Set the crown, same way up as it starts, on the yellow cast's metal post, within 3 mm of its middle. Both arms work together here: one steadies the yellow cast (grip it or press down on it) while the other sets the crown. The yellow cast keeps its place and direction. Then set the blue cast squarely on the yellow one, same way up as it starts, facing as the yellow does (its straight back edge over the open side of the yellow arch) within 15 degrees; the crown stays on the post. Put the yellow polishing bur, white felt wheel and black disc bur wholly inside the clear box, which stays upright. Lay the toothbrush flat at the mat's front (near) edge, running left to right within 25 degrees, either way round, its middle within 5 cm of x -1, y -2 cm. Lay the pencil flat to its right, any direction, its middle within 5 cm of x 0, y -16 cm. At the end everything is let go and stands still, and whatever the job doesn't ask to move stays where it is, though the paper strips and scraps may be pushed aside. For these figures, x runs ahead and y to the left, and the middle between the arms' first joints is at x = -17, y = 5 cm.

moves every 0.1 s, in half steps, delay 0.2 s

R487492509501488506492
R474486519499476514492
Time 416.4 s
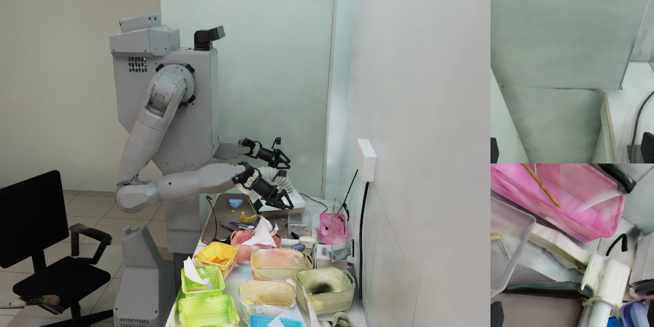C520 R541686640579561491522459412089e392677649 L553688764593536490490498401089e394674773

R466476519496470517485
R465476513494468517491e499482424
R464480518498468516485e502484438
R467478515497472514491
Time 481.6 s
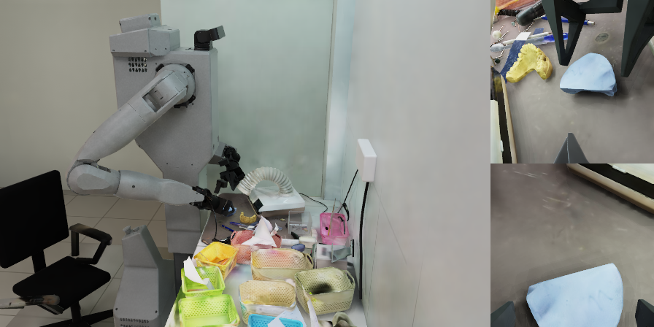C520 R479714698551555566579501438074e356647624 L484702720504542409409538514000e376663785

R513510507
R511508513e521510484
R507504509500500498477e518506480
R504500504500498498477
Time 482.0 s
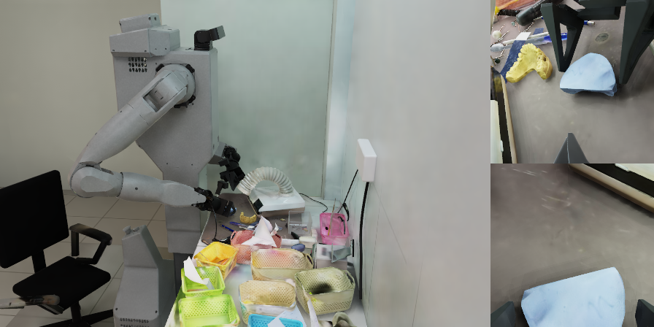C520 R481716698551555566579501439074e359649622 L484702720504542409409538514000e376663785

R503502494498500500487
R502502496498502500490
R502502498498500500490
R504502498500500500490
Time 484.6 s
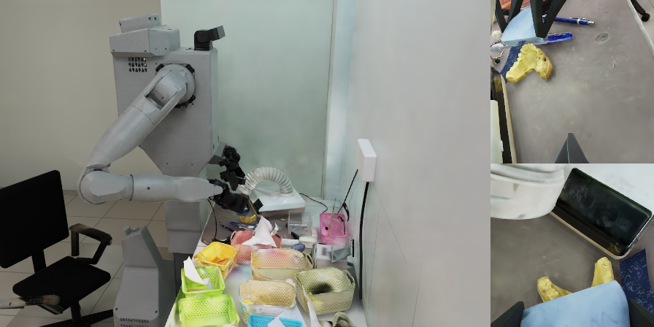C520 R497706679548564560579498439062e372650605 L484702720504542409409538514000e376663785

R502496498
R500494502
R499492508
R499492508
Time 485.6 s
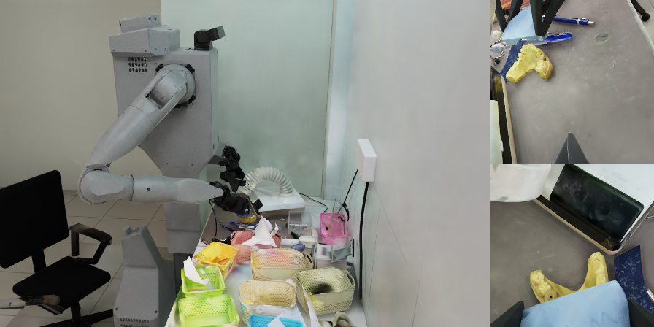C520 R497706677548563561580499440062e373649604 L484702720504542409409538514000e376663785

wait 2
R503502506
R507504511
R509504509
R509504509
R511504509
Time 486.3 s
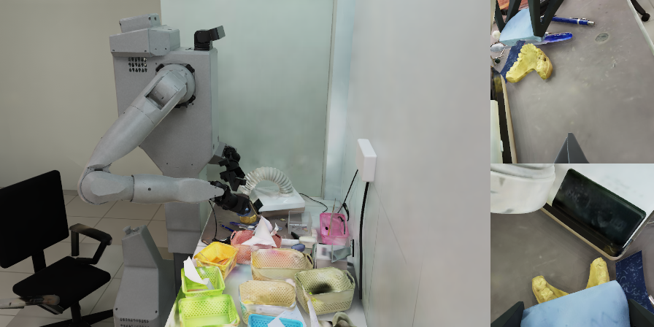C520 R498705678547563562580499440062e373650604 L484702720504542409409538514000e376663785

R509506509
R511504507
R511506507
R509506507
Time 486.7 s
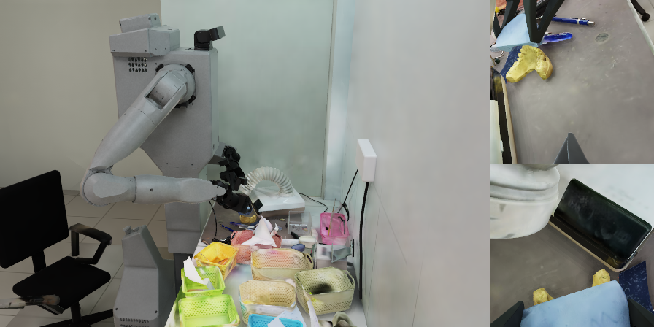C520 R499706680547562562580499440062e375652605 L484702720504542409409538514000e376663785

R509504509
R509506509
R511504509
R511506509
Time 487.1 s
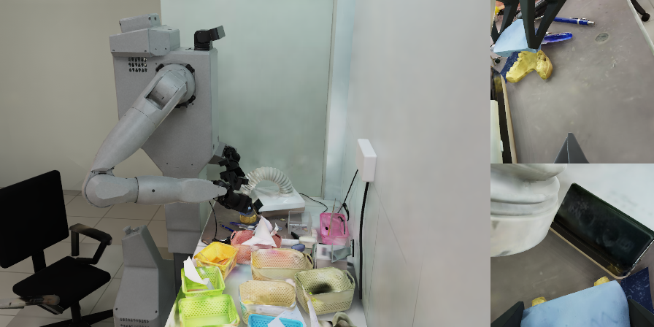C520 R500706682547562562580499441062e376653606 L484702720504542409409538514000e376663785

R511506509
R511506507e510508501
R511508505
R511510505
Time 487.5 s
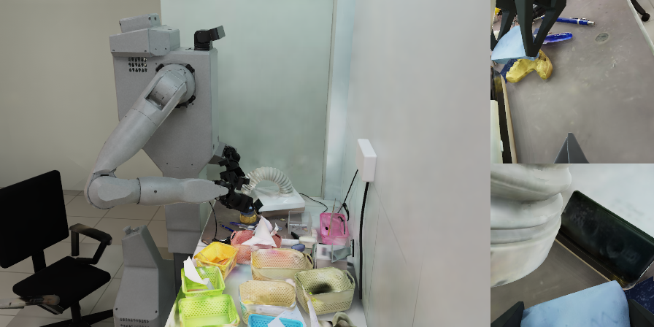C520 R501707684547562562580499440062e377655607 L484702720504542409409538514000e376663785

R509508505
R506510501
R504514500
R502514500
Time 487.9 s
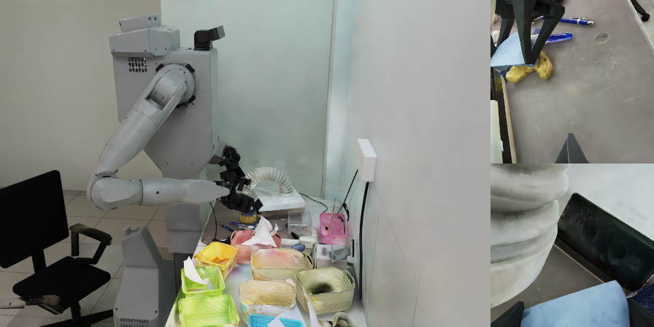C520 R502708685547563562580499440062e379656608 L484702720504542409409538514000e376663785

R502516500
R500500500
R500500500500500500490
hold
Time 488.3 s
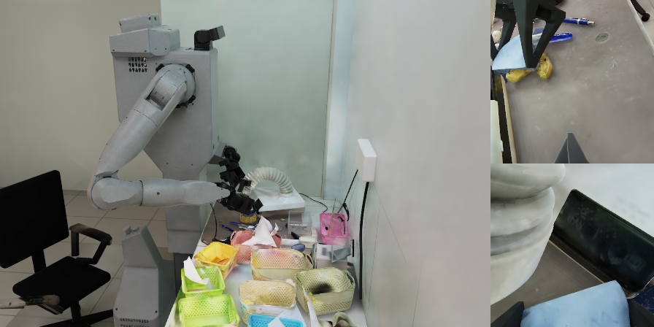C520 R503710686548562562580498440062e379657608 L484702720504542409409538514000e376663785

R500504498
hold
R500504500500500500515
R500502500500500500515
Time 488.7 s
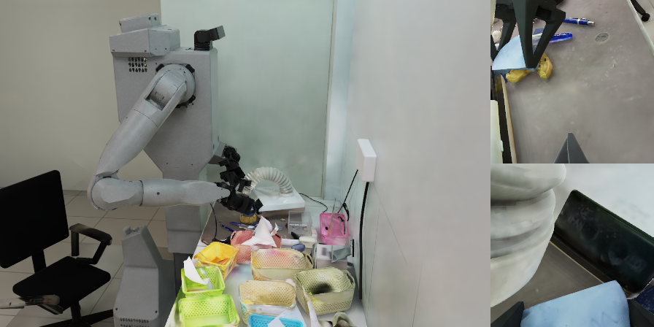C520 R503710686548562562580499440062e379657608 L484702720504542409409538514000e376663785

R500500500500500500512
hold
hold
hold
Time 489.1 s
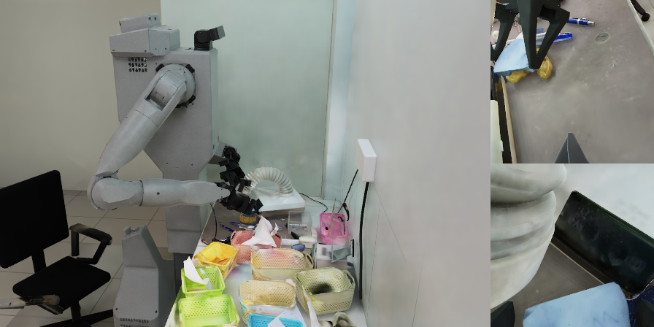C520 R503709686548562562580498440075e379656608 L484702720504542409409538514000e376663785

hold
R490488485
R479472472498502500500
R471460467
R467458473
R474470480
